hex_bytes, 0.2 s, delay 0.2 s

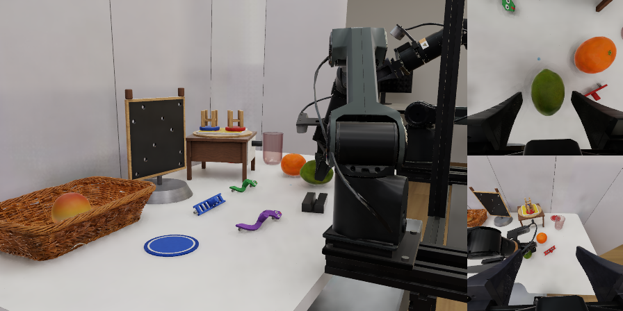R 371 2 1149, -77 49 40, 44 -4 90, 100. L 225 233 1100, -20 94 28, 21 -23 95, 90. Camera 282, 0 18 98, 100 0 0

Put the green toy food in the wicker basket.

8008008008008008000007F97F980A800800800199
